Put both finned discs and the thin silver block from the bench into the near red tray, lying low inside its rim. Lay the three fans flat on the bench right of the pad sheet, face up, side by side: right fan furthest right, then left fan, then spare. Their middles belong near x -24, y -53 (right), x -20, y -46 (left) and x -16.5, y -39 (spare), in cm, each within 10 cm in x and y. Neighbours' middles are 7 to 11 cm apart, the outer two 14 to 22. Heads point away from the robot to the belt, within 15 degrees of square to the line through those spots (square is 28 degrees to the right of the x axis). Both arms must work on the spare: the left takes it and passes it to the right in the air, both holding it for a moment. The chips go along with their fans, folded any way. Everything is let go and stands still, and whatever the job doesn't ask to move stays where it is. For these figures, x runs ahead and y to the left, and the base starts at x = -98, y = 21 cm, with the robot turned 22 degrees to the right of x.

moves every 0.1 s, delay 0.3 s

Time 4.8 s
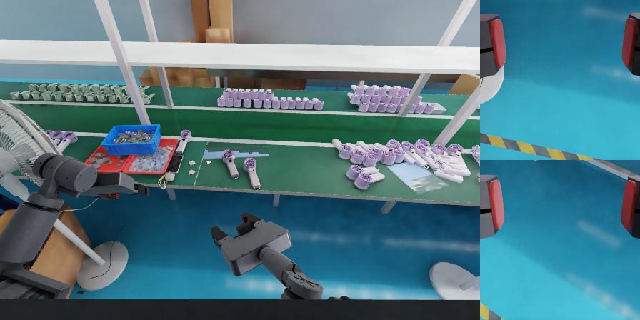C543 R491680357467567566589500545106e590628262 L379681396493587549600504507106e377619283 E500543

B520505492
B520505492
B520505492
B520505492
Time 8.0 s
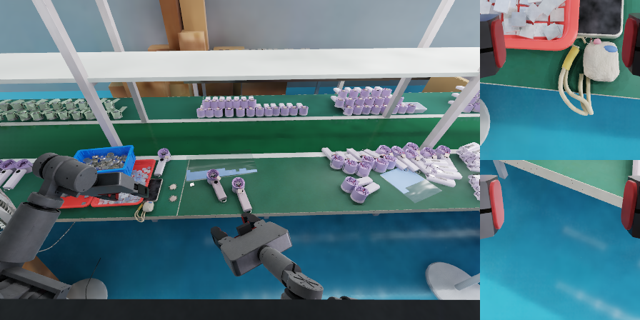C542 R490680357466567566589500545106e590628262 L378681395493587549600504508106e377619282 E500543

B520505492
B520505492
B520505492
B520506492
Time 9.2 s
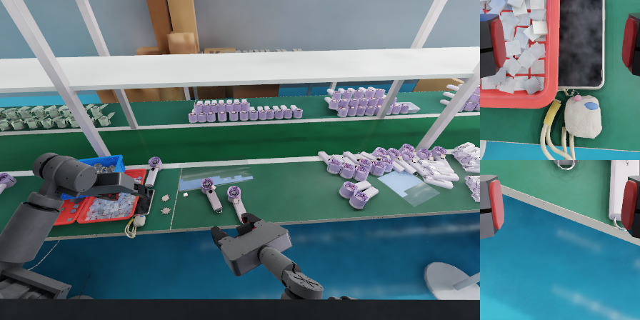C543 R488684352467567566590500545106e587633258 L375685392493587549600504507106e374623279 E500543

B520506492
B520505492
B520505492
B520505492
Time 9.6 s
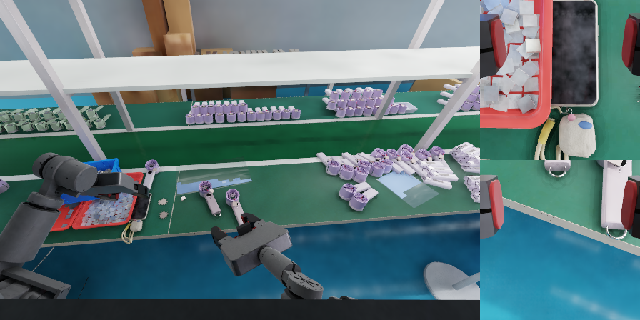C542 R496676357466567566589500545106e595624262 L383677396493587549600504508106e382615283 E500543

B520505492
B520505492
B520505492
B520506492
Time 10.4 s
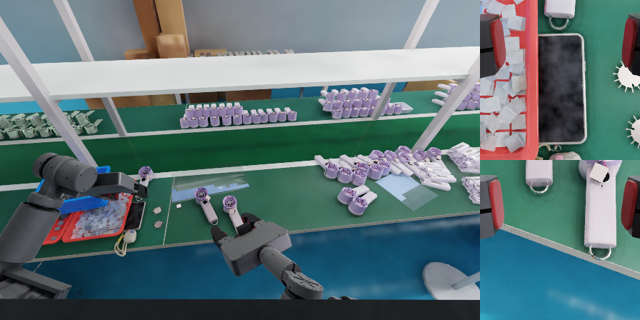C543 R495679358466567566589500546106e595627264 L382680396492587548600504509106e382618283 E500543

B520505492
B520505492
B520505492
B520505492
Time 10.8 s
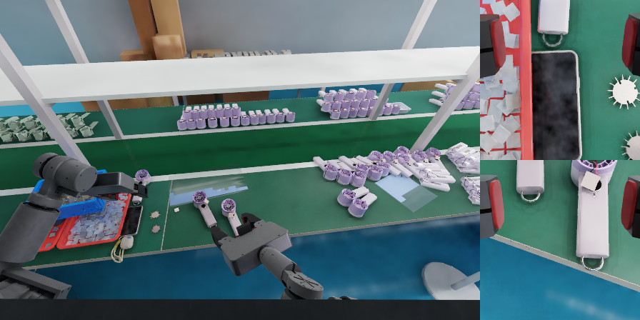C543 R491681357467567567590500544106e589630262 L378682396493587549600504507106e376620283 E500543

B520505492
B520505492
B520505492
B520505492
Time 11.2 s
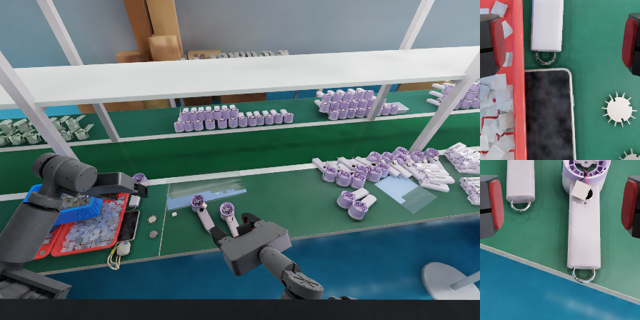C543 R490681355466567566589500545106e589630261 L377682394493587549600504508106e376620281 E500543

B520505492
B519505492
B515504494
B510502497
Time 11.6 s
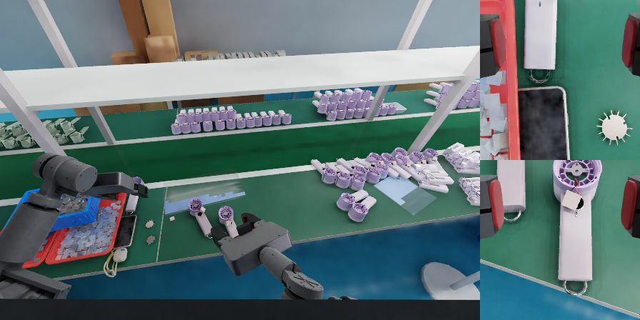C543 R488681355466567566589500545106e587630261 L375682394493587549600504508106e374620280 E500543

B505501498
hold
hold
hold
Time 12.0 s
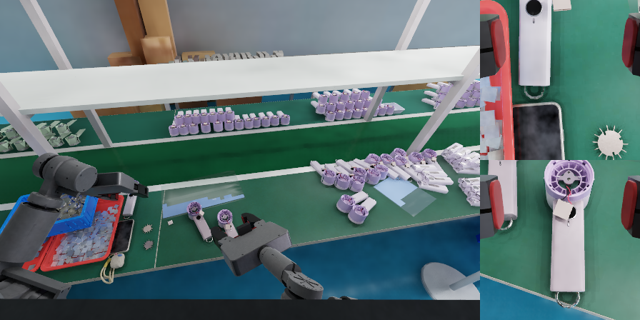C543 R494680352466567566589500546106e595628260 L381681390492587548600504509106e381619277 E500543

R496506505e503497510
R494520516e507489529
R498523521500501500500e508487533
R503513514e505492518
R501502504
hold
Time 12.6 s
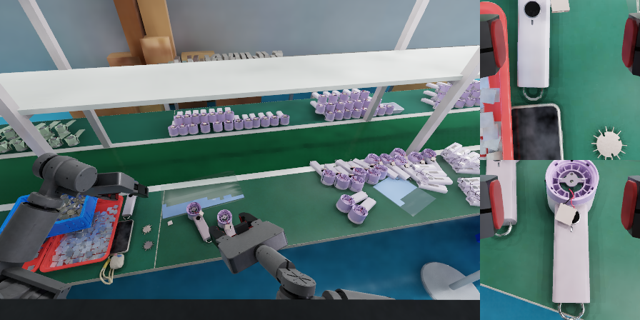C543 R492686357466567566589501545106e595626265 L381681389492587548600504509106e381619276 E500543

hold
hold
hold
R499506500500500500486
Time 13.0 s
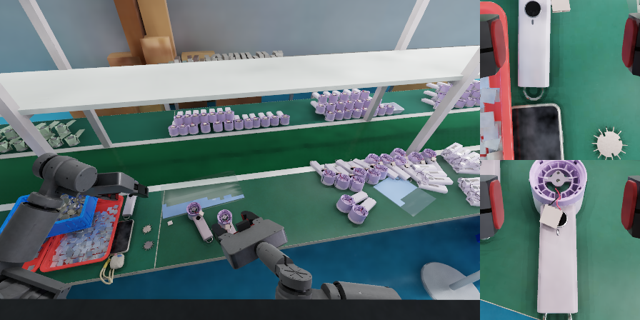C543 R494686359467567567590500544106e597624268 L381681389492587548600504509106e381619276 E500543

R499512500500500500486
R499515499500500500514
R499515499
R498514499500500500507
R499509500
R499509500500500500489
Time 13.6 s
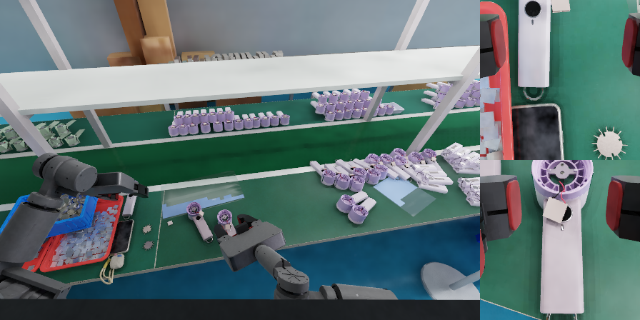C543 R492691358467567567589500545095e596625268 L381681389492587548600504509106e381619276 E500543

R499512499500500500494
R499515499
R499514499e501499503
R499512500500500501492e502499504
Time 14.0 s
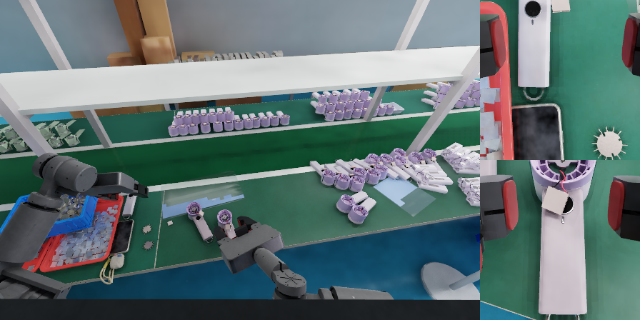C543 R493696358467567567590500544081e596625267 L381681389492587548600504509106e381619276 E500543

R500512499500500500493
R501507500500500500512
R500504500500500500491
R500502500500500500489
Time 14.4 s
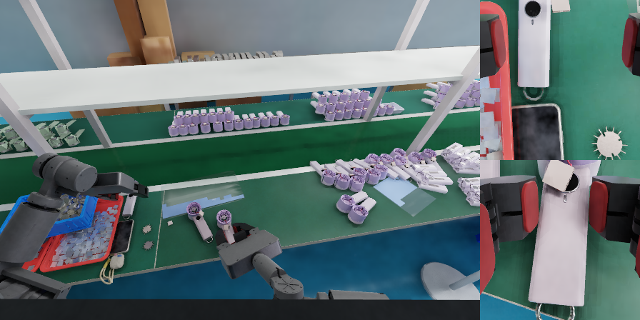C543 R491701357466567566589501545064e596625267 L381681389492587548600504509106e381619276 E500543

R500501500500500500488
R500501500500500500460
R500500500500500500460
R500500500500500500472
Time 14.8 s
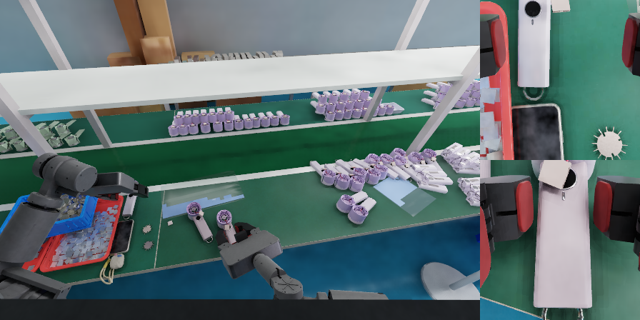C543 R492703358467567567590500544046e596625267 L381681389492587548600504509106e381619276 E500543

R500500500500500500484
R500496500500500500495
R500491500
R501480501e503496510
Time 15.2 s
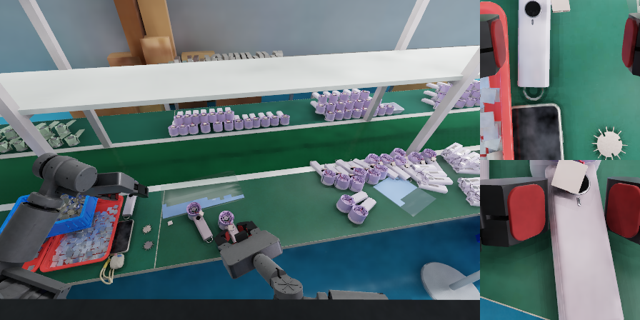C543 R492703358467567567590500544015e596625267 L381681389492587548600504509106e381619276 E500543

R502470501e504494512
R502465502
R502466501
R518467508
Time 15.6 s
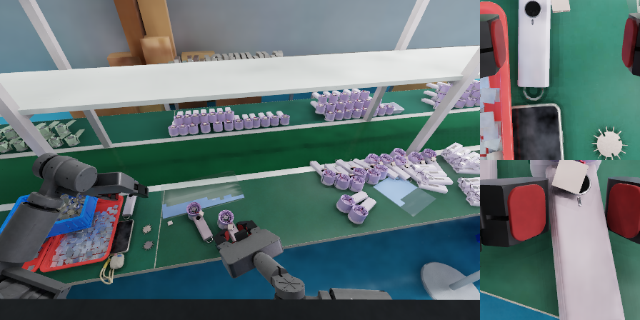C543 R492696357466567566589501545015e597624269 L381681389492587548600504509106e381619276 E500543

R535469514
R544470518
R546469519
R527482511
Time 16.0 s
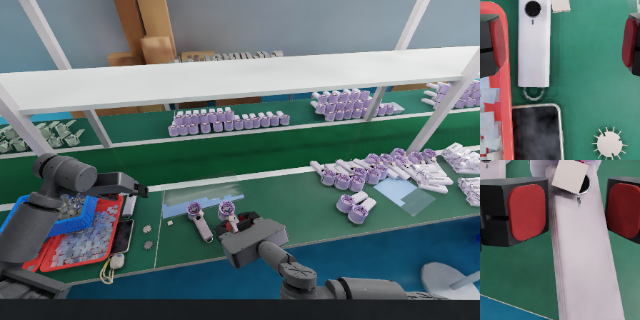C543 R498681360466567566589501545015e602622273 L381681389492587548600504509106e381619276 E500543

R508495504
hold
hold
hold
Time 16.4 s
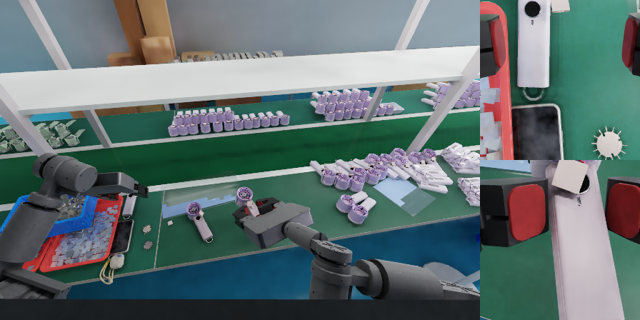C543 R511674366467567567590500544015e612620276 L381681389492587548600504509106e381619277 E500543

hold
hold
hold
R512506508500502500495e507501497
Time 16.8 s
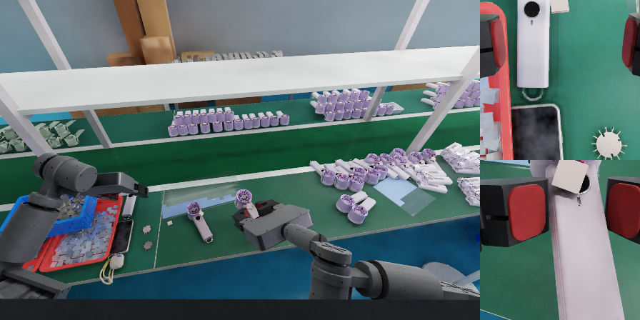C543 R511674365467567566590501544015e614621275 L381681389492587548600504509106e381619276 E500543

R545522529499508501495e522503490
R587538550499515501495e539504481
R625548559499519500495e550501475
R640546552500519499495e553497472
R628534538501516499495e545495474
R585519521501509499495e529495482
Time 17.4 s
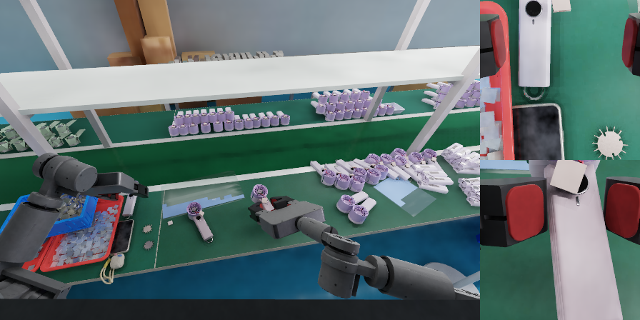C543 R542687383478567571596502528015e624621270 L381681389492587548600504509106e381619277 E500543

R536507507501503499495e512497492
R506501501
hold
hold
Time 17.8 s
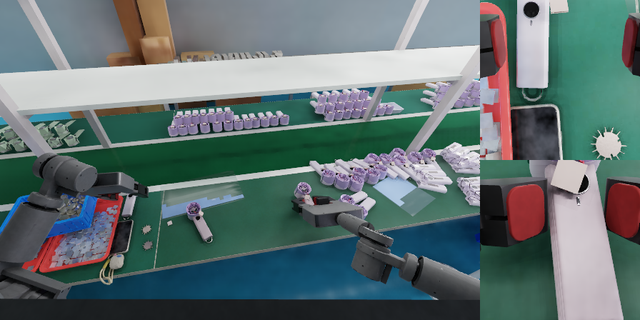C543 R580698393491567574599500512015e638620262 L381681389492587548600504509106e381619277 E500543

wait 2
R500506501499502501495
R499512501499504501495
R498514501500504500495
R498508501
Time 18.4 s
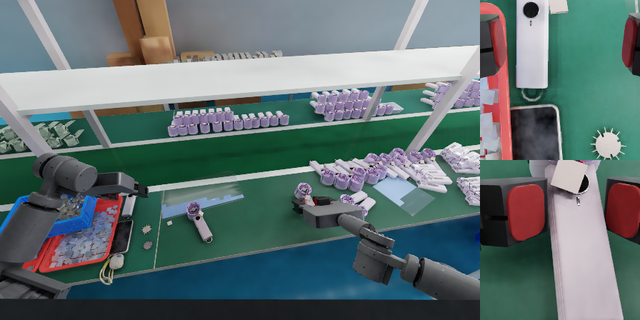C543 R579698393491567573599500512015e637620262 L381681389492587548600504509106e381619276 E500543

R499505500
R500505500
R500504500500500500514
hold
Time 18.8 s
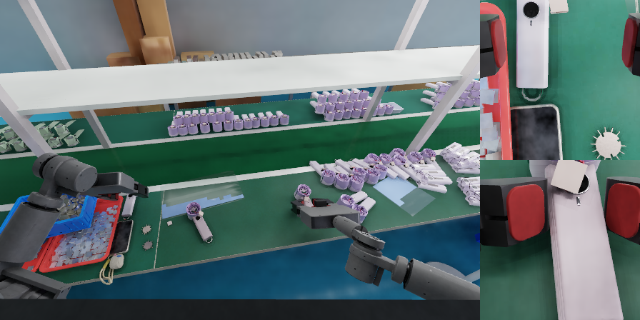C543 R579702393493567574600500509015e634622262 L381681389492587548600504509106e381619276 E500543

R500501500500500500513
hold
R499500499499500501508
R500500500500500500512
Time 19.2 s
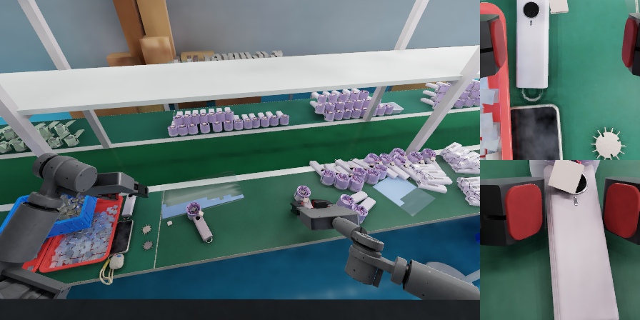C543 R579703394494567574600500509025e634622262 L381681389492587548600504509106e381619276 E500543

R501500500500500500530
R500499500500500500509
R500499500500500500526
R500498500500500500509
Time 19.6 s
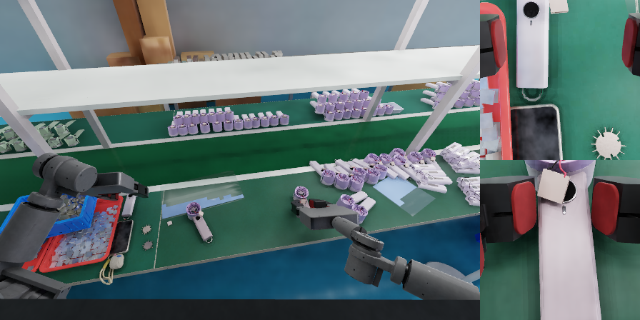C543 R578703394493567574600501509039e634622262 L381681389492587548600504509106e381619276 E500543

R500489500500500500506
R500480500500500500511
R501467500
R502458500
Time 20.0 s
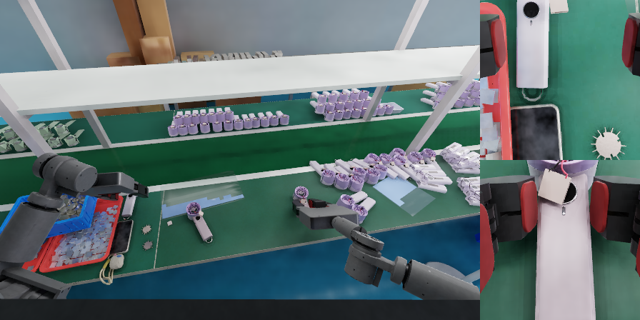C543 R577701393493567574600501509060e635621263 L381681389492587548600504509106e381619276 E500543

R501455501500500500540
R501455500500501500540
R482461496500501500530
R462466492500500500510
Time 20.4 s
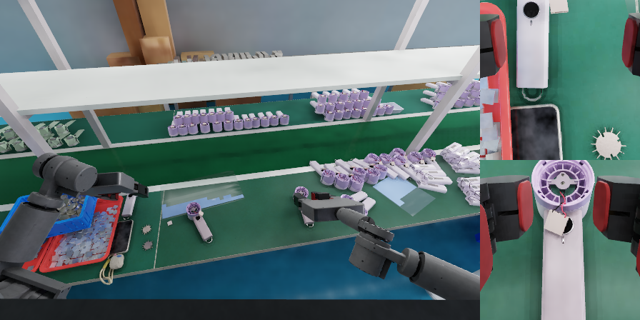C543 R578685394493567574600501509077e636619266 L381681389492587548600504509106e381619277 E500543

R452468490
R451467491
R472481495
R492494499
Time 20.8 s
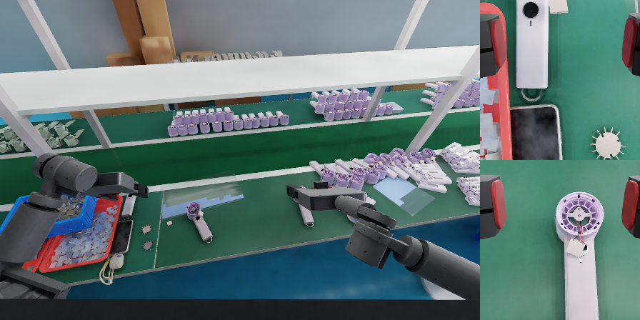C543 R569671392493567574600501508106e631618272 L381681389492587548600504509106e381619276 E500543

hold
hold
hold
hold
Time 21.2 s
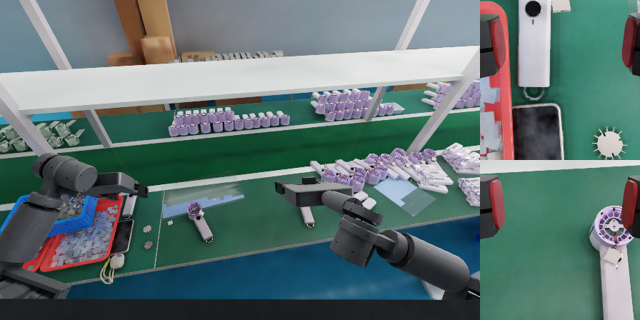C543 R558664390493566575600501509106e622617278 L381681389492587548600504509106e381619277 E500543

R490503500499498500500e497499503
R463511499498494501500e488498507
R429521495498489502500e477498510
R399527489498484503500e467496513
R382530482498481504500e460493515
R376528476498479504500e455491514
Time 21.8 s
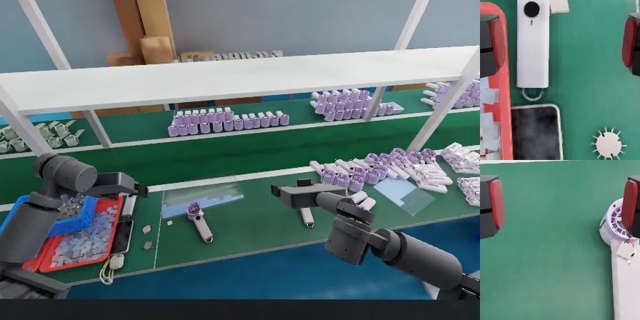C543 R545670389487568572599502516106e617617280 L381681389492587548600504509106e381619277 E500543

R379525471499480504500e452488513
R388519469500481503500e452485510
R404512471501483503500e456485507
R422506476501486502500e463486504
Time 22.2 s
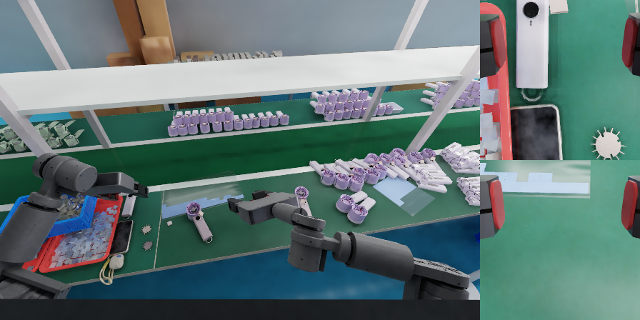C543 R496682380464569563590507543106e600613285 L381681389492587548600504509106e381619276 E500543

R444502482501490502500e471488502
R467499489501494501500e483493501
R487500496e493497500
R498500500
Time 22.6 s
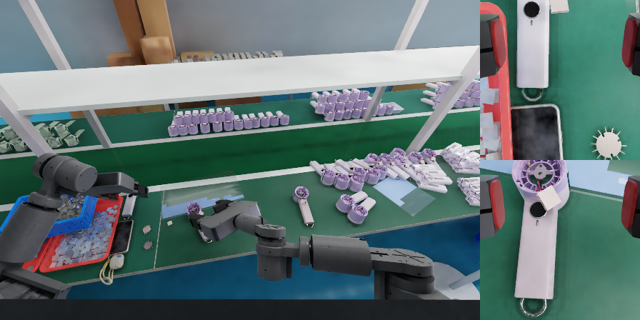C543 R462686369449567555579510561106e586608287 L381681389492587548600504509106e381619276 E500543

R500500500
hold
hold
hold
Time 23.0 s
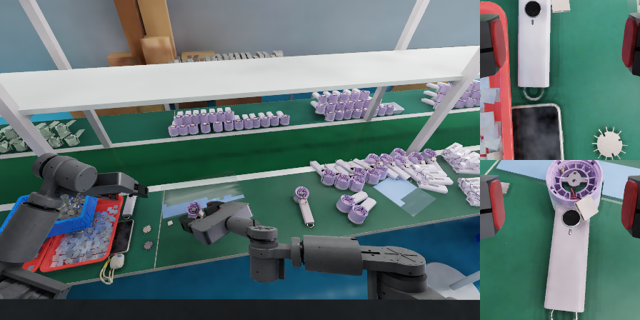C543 R459686368448566554578510562106e582607287 L381681389492587548600504509106e381619276 E500543

R500506500500500500486
R500512501500500500486
R500514501500501501514
R500515500
R500515500500500500505
R500509501e498497503
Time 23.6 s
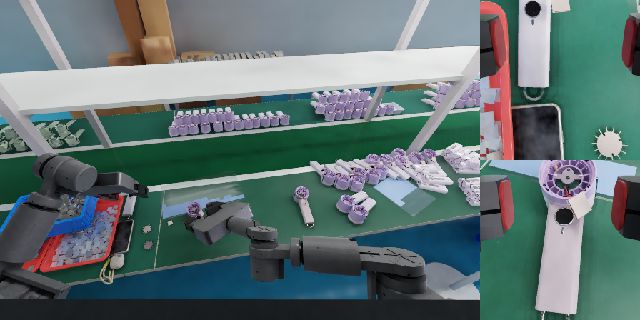C543 R460689370449566555578509562085e582607286 L381681389492587548600504509106e381619276 E500543

R499508500500500500488e498496503
R500512501
R500514501
R500513500
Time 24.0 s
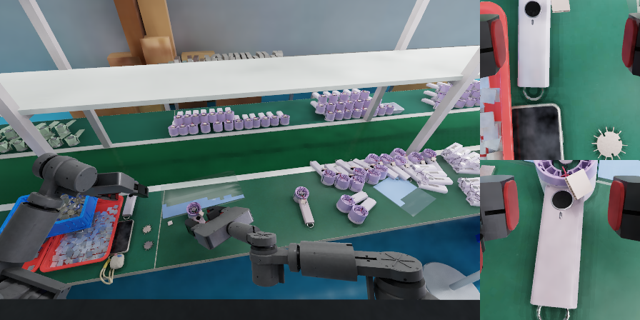C543 R459694369448566554578510562084e580608285 L381681389492587548600504509106e381619276 E500543

R499512499500500500495
R499511500500500500491
R499508500500500500511e498497502
R500505499500500500491e499496504
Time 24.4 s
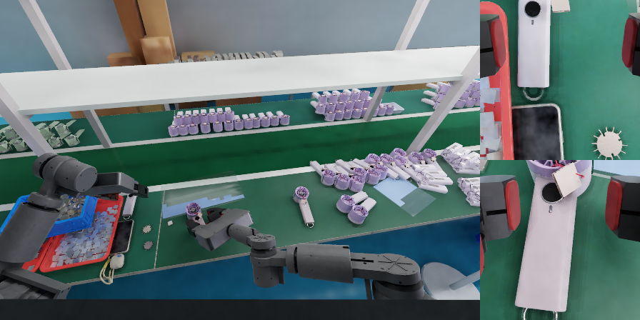C543 R459699370448566555578510562050e579609284 L381681389492587548600504509106e381619276 E500543

R500503499500500500490
R499500500500500500486
R500500500500500500460
R500500500500500500460
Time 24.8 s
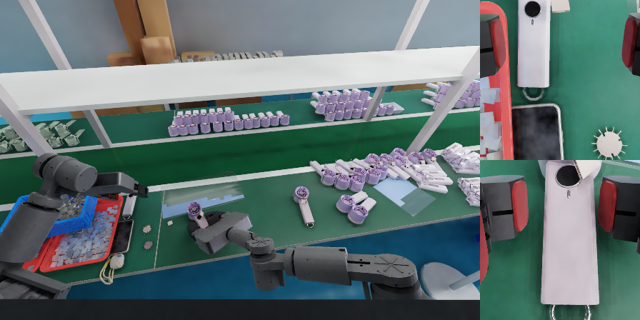C543 R459702369449566555578510562060e577608284 L381681389492587548600504509106e381619276 E500543

R500500500500500500472
R500500500500500500484
R500496500500500500495
R500491500e505493510
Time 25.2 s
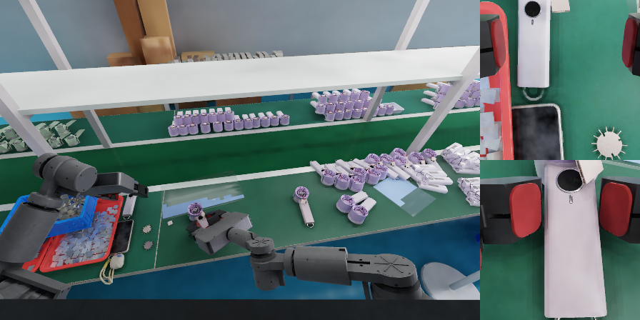C543 R459703369449566555578510561016e578608284 L381681389492587548600504509106e381619276 E500543

R500480500e509488516
R500469500
R501466500
R501466500
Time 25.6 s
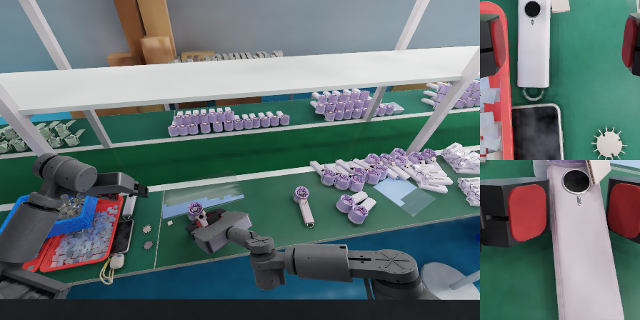C543 R458698368448566554578510562014e579606287 L381681389492587548600504509106e381619276 E500543

R521467506
R540468512
R552469516
R550469513
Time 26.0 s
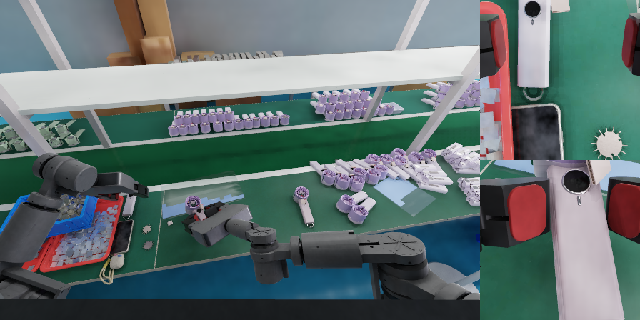C543 R460684367447566553577511563014e587601294 L381681389492587548600504509106e381619276 E500543

R529482508e529500502
R510495504e508505497
hold
hold
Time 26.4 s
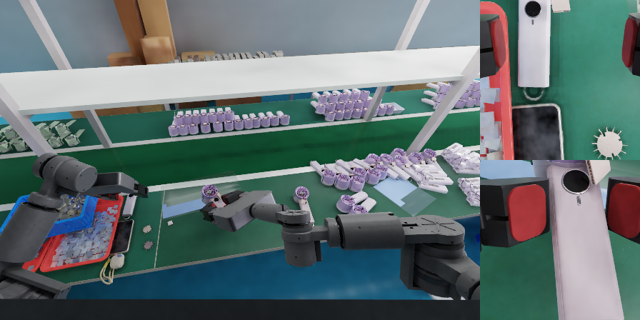C543 R480672375449566556579509561014e602598299 L381681389492587548600504509106e381619277 E500543

hold
hold
hold
R513505506500504500497e506506496
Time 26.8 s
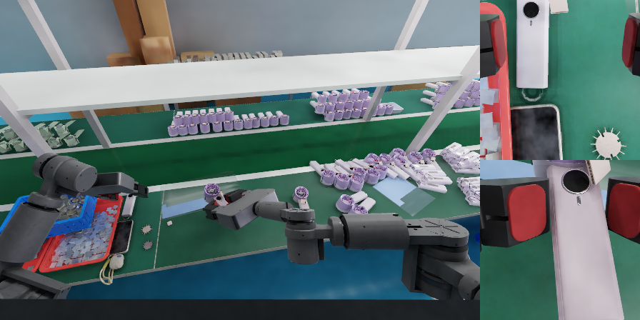C543 R480674374449567555578509561014e604599298 L381681389492587548600504509106e381619276 E500543

R550520522500512500497e519519486
R598536538500522499497e535532473
R640551540500529496496e544538460
R655550529501530494496e545534454
R642540513502526493496e538525458
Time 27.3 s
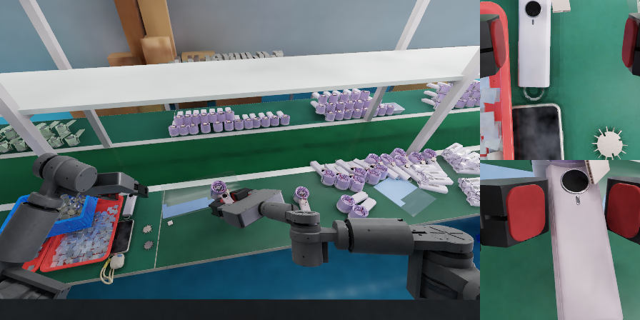C543 R492677380455566560585510553014e609603294 L381681389492587548600504509106e381619276 E500543

R595524503502517494496e524514471
R540509500501507497496e509506488
R506501500
hold
